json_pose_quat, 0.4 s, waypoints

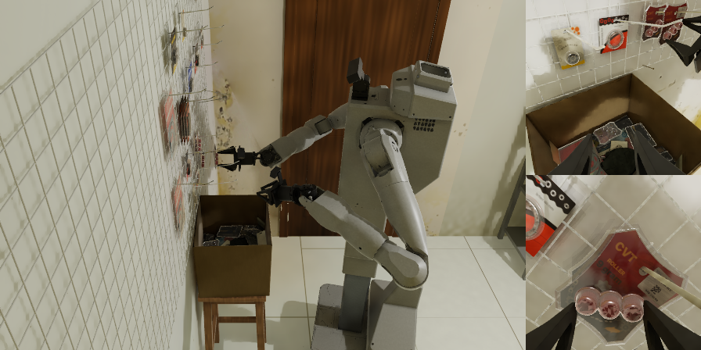R 665 37 1218, 95 31 6, 20 -71 67, 54. L 426 275 1247, 92 -29 -28, -30 -95 -1, 32. Base. Camera 107 1746 2355, 17 -81 -56, -98 -21 0
{"right": {"position": [0.665, 0.037, 1.218], "rotation": [0.152, 0.593, 0.347, 0.710], "gripper": 0.054}, "left": {"position": [0.426, 0.275, 1.247], "rotation": [0.089, 0.789, -0.124, 0.595], "gripper": 0.032}, "base": [0.000, 0.000, 0.000]}

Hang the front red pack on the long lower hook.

{"right": {"position": [0.675, 0.040, 1.216], "rotation": [0.149, 0.592, 0.346, 0.712], "gripper": 0.047}, "left": {"position": [0.426, 0.276, 1.247], "rotation": [0.090, 0.790, -0.125, 0.594]}, "base": [0.000, 0.000, 0.001]}
